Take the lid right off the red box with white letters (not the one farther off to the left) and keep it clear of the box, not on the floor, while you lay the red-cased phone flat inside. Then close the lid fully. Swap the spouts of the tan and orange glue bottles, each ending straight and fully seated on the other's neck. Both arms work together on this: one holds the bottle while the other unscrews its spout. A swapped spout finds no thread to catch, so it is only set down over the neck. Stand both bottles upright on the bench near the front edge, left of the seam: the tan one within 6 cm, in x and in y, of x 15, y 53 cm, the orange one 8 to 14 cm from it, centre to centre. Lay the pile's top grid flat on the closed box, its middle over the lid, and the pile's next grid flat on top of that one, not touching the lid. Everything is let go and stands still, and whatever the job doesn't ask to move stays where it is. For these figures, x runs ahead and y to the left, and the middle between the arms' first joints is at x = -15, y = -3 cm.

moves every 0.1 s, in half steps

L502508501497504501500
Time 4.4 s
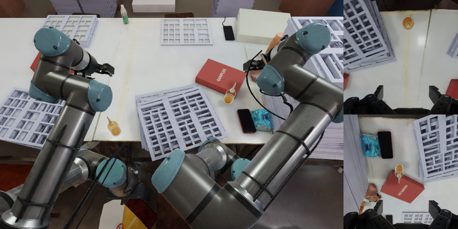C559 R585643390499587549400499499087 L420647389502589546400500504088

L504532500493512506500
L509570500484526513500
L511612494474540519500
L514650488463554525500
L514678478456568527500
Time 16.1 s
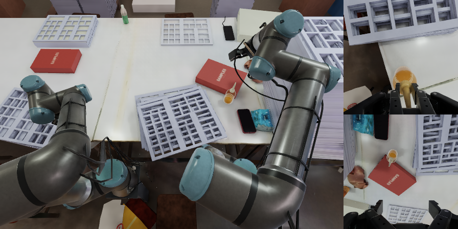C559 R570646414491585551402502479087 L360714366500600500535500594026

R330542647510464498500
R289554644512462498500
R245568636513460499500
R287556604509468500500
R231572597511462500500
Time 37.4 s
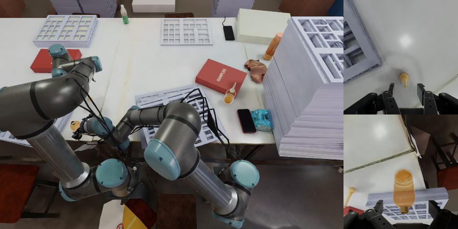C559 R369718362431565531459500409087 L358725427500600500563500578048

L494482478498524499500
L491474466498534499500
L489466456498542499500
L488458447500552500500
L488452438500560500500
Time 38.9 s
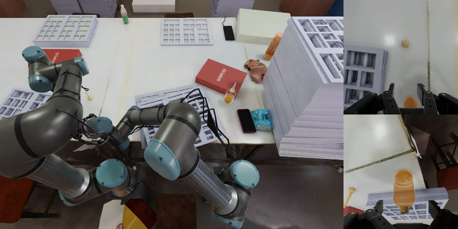C559 R369718362431565531459500409087 L354705398500600501599500490048

L499462421498570499500
L501466426498564499500
L502472435500558500500
L502476444500550500500
L502482455500540500500
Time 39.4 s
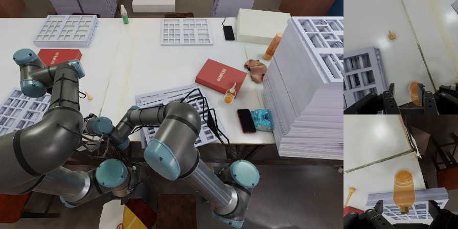C559 R369718362431565531459500409087 L354700387500600500591500458048

L501488468500528500500
L501492478500518500500
L501496487500510500500
L501498494
L500500496
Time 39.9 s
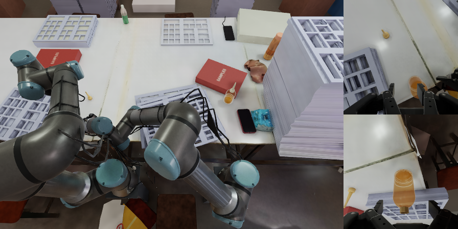C559 R369718362431565531459500409087 L355698384500600500586500449048

hold
hold
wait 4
R509498510
R533494540500506500500
R574490586500512500500
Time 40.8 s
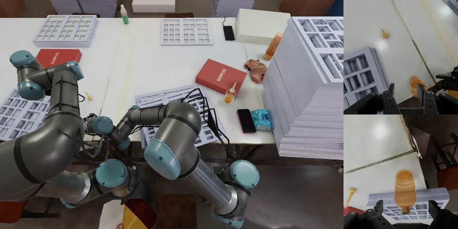C559 R370718363431565531459500409087 L355698384500600500586500449048

R627482635500518500500
R687478683501526498500
R661482652501522498500
R708478675501528498500
R659484626501520498500
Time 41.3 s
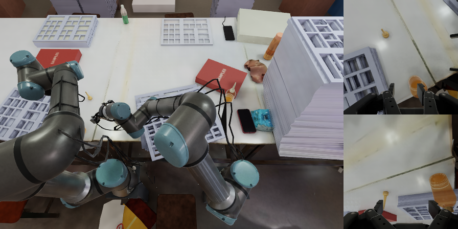C559 R393716387435565540448500415087 L355698384500600500586500449048

R715482648499528497500
R668486610498522499500
R734484629498530499500
R683488596500522500500
R750488608500530500500
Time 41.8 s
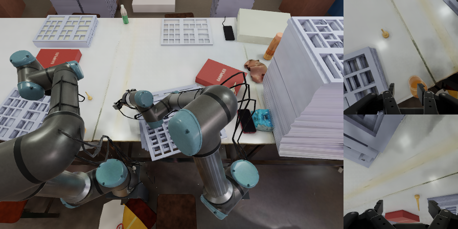C559 R420714404441566547438500421087 L355698384500600500586500449048

R695490578501524498500
R762492580499532497500
R703494555498526499500
R762496550498534499500
R700498532500526500500
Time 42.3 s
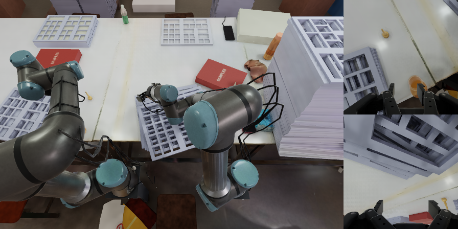C559 R457712417450567555426500432087 L355698384500600500586500449048

R753500520500532500500
R787504498500538500500
R736504493500532500500
R755510469500538500500
R752516446500540500500
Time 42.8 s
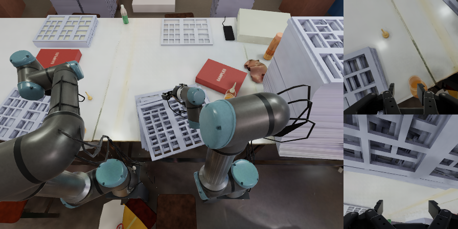C559 R495713418460567563415500447087 L355698384500600500586500449048

R696514450500532500500
R694518434500534500500
R678522422500534500500
R668524414500536500500
R649526412500534500500
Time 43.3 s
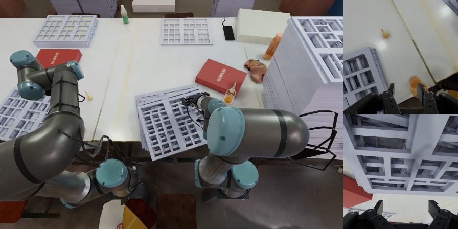C559 R525715408473567569407500463087 L355698384500600500586500449048

R619524421500528500500
R583520438500522500500
R552512459500514500500
R528508475502508501500
R514504487
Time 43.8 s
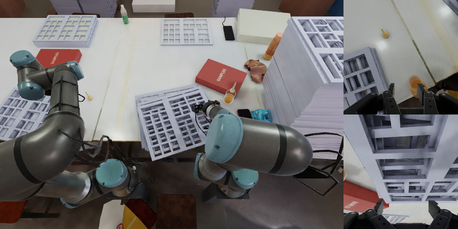C559 R537718399480567572404500473087 L355698384500600500586500449048

R507502494
R503500497
hold
hold
hold
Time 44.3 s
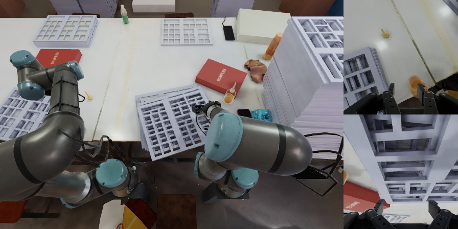C559 R538718399480566572403500474087 L355698384500600500586500449048

R510502507500502500500
R544506524500508500500
R595512543500516500500
R652518561500524500500
R705524571502532501500
R739526566502536501500
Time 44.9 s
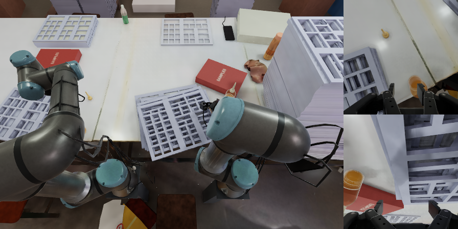C559 R554720405487566574402500483087 L355698384500600500586500449048

R751528554504538502500
R737526537504536500500
R689520521504528500500
R630514511504520500500
R577508503503512499500
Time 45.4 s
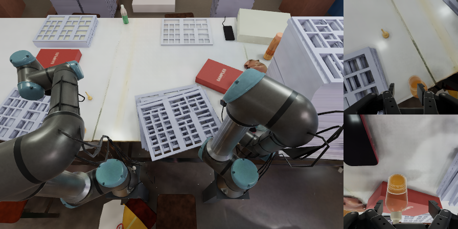C559 R585724411499565576400500499087 L355698384500600500586500449048

R540504502
R519502502
R510500502
R506500502
hold
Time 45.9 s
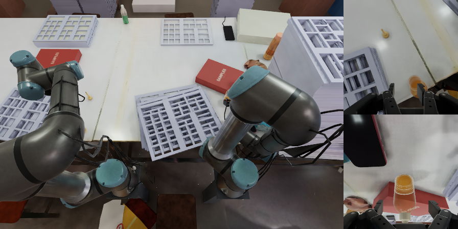C559 R589724411501564577400500501087 L355698384500600500586500449048

hold
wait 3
R499508508
R497516516
R498522525
R500528530
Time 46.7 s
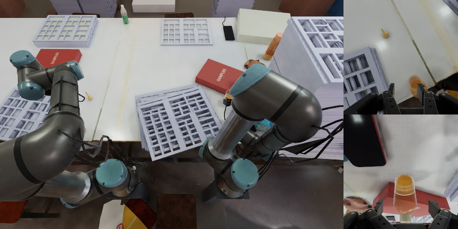C559 R589725412501564577400500501087 L355698384500600500586500449048

R500530535
R499532537
R499532537
R499532537
R499532537
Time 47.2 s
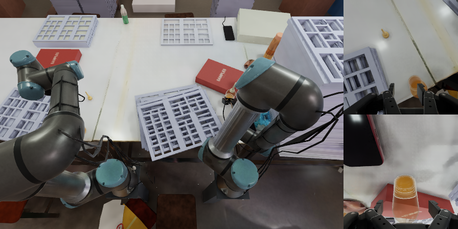C559 R589730417501564577400500501087 L355698384500600500586500449048

R499532537
R501530538
R501530538
R501526533
R500522526
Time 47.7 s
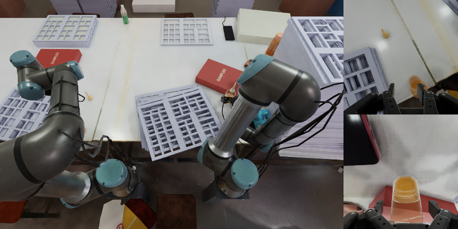C559 R589735423501564577400500501087 L355698384500600500586500449048

R499516517500500500460
R500510511500500500460
R499506506500500500460
R500502504
R501502503500500500460
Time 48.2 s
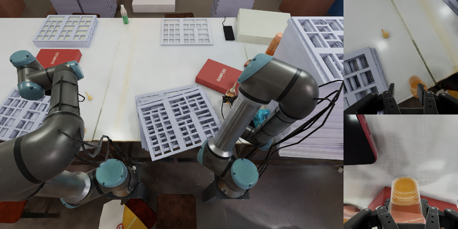C559 R589736425501564577400500501060 L355698384500600500586500449048

R499500502500500500460
R499500502499500502460
R500500500499500502460
R500490500
R500476500
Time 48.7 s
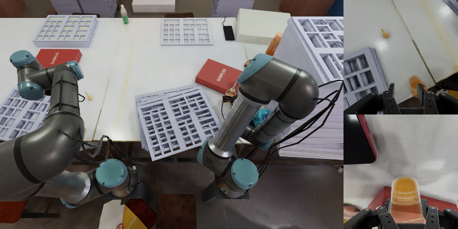C559 R589736426501565576400500501059 L355698384500600500586500449048

R500466500
R500456500
R500452500
R500450500
R500448500
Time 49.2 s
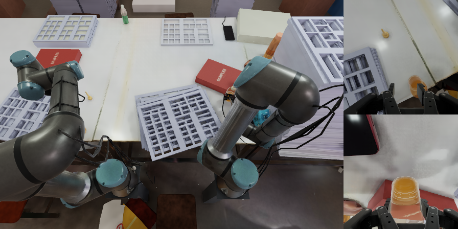C559 R589731425500565576400499501059 L355698384500600500586500449048

R500448500
R500448500
R500448500
R500448500
R500448500
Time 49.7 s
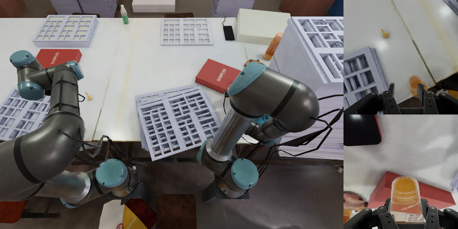C559 R589723425500565576400499501059 L355698384500600500586500449048

R502460501
R502472501
R502482501
R502490501
R500494500
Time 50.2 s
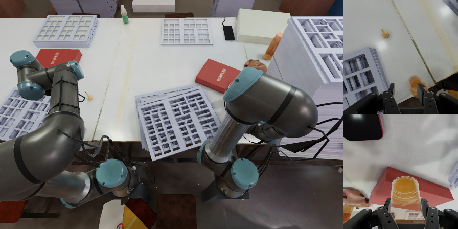C559 R589719425500565576400499501059 L355698384500600500586500449048

R500496500
hold
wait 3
R464488502500496500490
R387456499500486500490
R312426491500476500490
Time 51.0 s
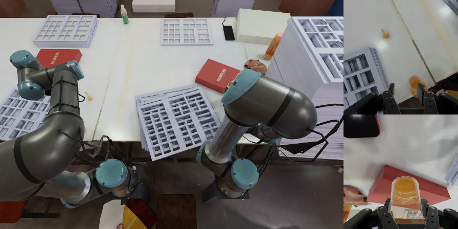C559 R584717426499565576400500499059 L355698384500600500586500449048

R294418483500474500490
R333434482500480500490
R389456485500486500490
R439476489500494500490
R470488494
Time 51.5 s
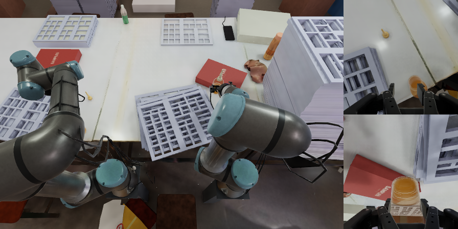C559 R562708424492564576401500489059 L355698384500600500586500449048

R486494496
R494496499
hold
hold
hold
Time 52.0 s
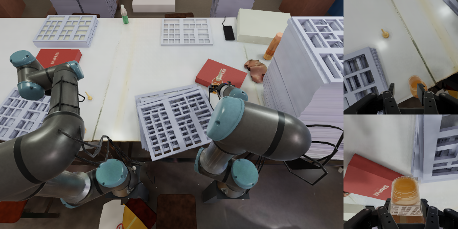C559 R561707423492564576401500489059 L355698384500600500586500449048

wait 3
R496502505500498500490
R478498521500494500490
R450494544500486500490
R410488572500476500490
R364486598498468499490
R312486622498460499490
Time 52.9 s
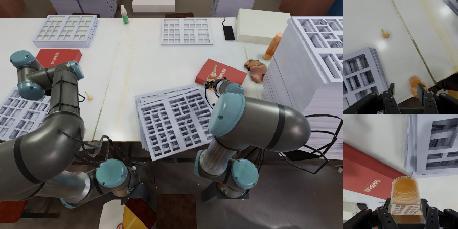C559 R554706430487564575402500483059 L355698384500600500586500449048

R256490632498452499490
R294494605500462500490
R248502600500456500490
R308504567500468500490
R247510565500462500490
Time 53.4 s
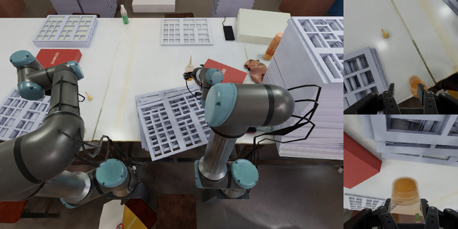C559 R519705448470565570408500460059 L355698384500600500586500449048

R303510543500470500490
R227518537500462500490
R285516523500470500490
R207526506500460500490
R270522498500470500490
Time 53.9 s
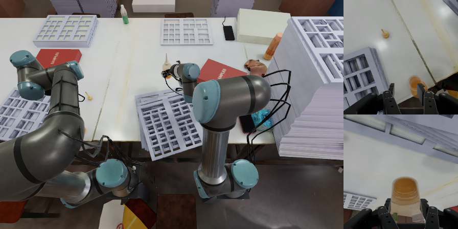C559 R484707453458565564417500445059 L355698384500600500586500449048

R193534474500460500490
R259528472500470500490
R189542438500460500490
R260534444500470500490
R197546404500462500490
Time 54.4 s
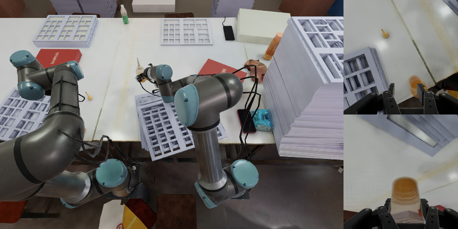C559 R443712449447565555428500431059 L355698384500600500586500449048

R267538419500472500490
R214550374500464500490
R281540397500472500490
R240550355500466500490
R304540383500474500490
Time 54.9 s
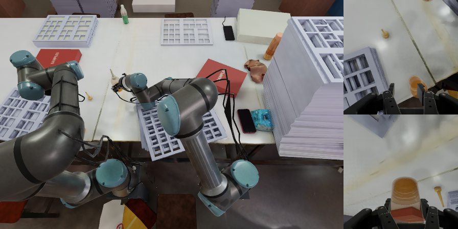C559 R405718433439564546441500420059 L355698384500600500586500449048

R273550345500470500490
R330538379500478500490
R312546351500476500490
R312548336500474500490
R353540367500480500490
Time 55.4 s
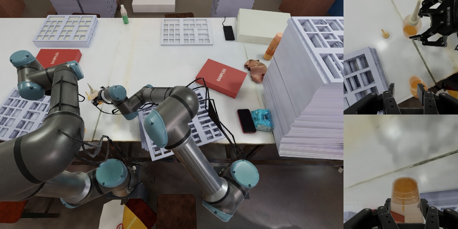C559 R376725412433564537452500412059 L355698384500600500586500449048

R366538370500480500490
R400530398500486500490
R433520428500490500490
R457514453500494500490
R477508473
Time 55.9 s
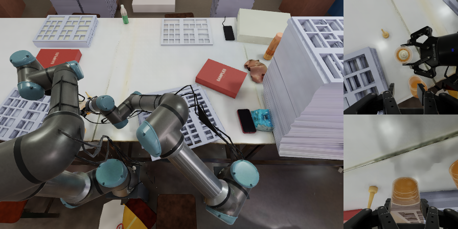C559 R362729399431564532458500409059 L355698384500600500586500449048

R488506486
R494504493
R498502495
hold
hold
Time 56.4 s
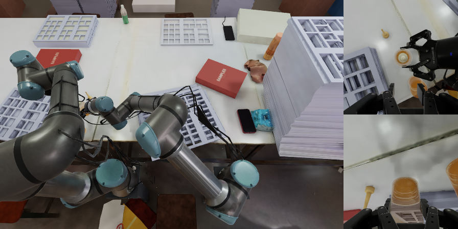C559 R361729397430564532459500409059 L355698384500600500586500449048

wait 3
R502504501
R501508503
R499510502
R499510502
R499510502
R499510502
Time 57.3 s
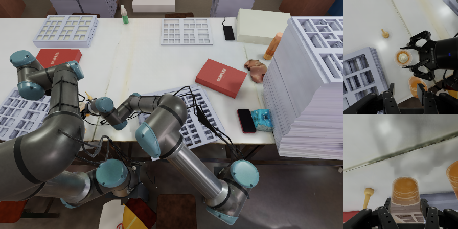C559 R361731397431564532459500409059 L355698384500600500586500449048

R499508502
R499508502
R499508502
R499506502
R499506502
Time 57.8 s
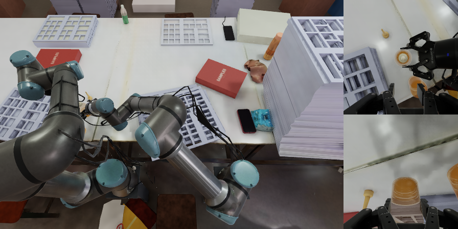C559 R361732397431564532459500409059 L355698384500600500586500449048

R499506502
R499508502
R499508502
R499506502
R499506502
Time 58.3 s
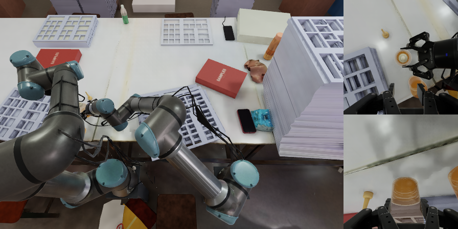C559 R361733397431564532459500409059 L355698384500600500586500449048

R499506502
R499504502
hold
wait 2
L511536531
L539606582
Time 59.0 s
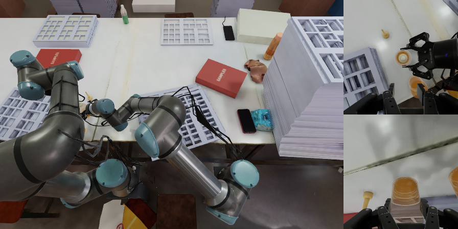C559 R361733397430564532459500409059 L355699385500600500586500449048

L555642604
L550628591
L538592564
L522554534
L513528516
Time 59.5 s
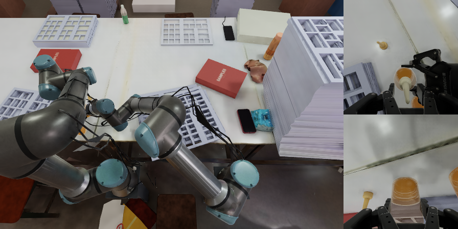C559 R361733397430564532459500409059 L361715396500600500586500449048

L506514507
L503508503
L502504501
hold
hold
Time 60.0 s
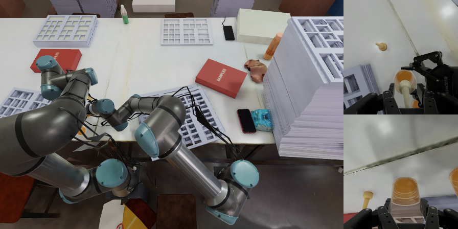C559 R361733397430564532459500409059 L362717397500600500586500449048

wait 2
L498504499
L498508499
L498510499
L498510499
L498508499
L498504499
L498504499500500500460
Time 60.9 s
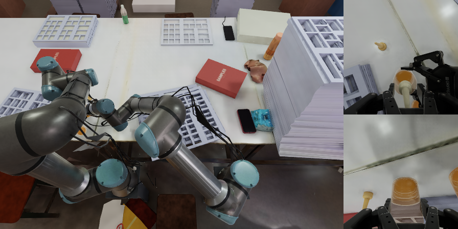C559 R361733397430564532459500409059 L361718397500600500586500449048

L499502502500500500460
L499502502500500500460
hold
L500500500500500500463
L500500500500500500473
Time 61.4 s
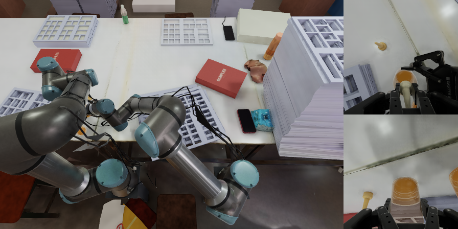C559 R361733397430564532459500409059 L361718397500600500586500449026

L500498500500482500473
L500498500500466500473
L500498500500450500490
L500498500500438500490
L500498500500434500490
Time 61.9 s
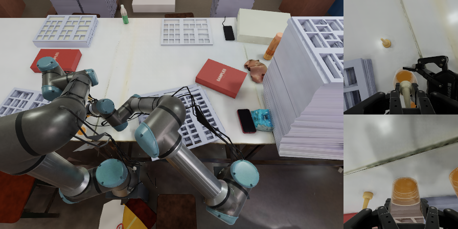C559 R361734397430564532459500409059 L361718397500600500594500465026

L500498500500430500490
L500498500500430500490
L500496500500430500490
L500496500500430500490
L500496500500428500490
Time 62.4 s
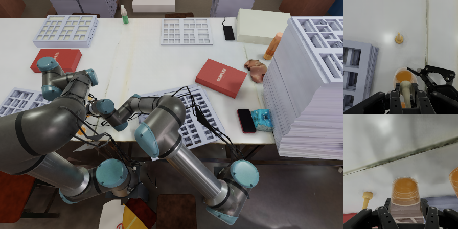C559 R361734397430564532459500409059 L361718397500600500600500497026

L502496501500428500490
L502496501500428500490
L502494501500428500490
L502494501500430500490
L500494500500430500490
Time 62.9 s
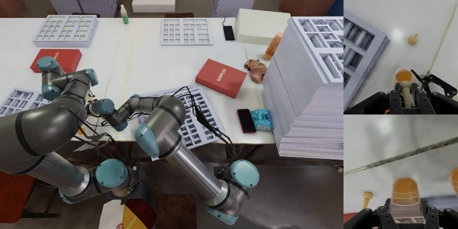C559 R361734397430564532459500409059 L361718397500600500593500538026

L499492502500430500490
L499492502500430500490
L499492502500430500490
L501492503500428500490
L502492501500428500490
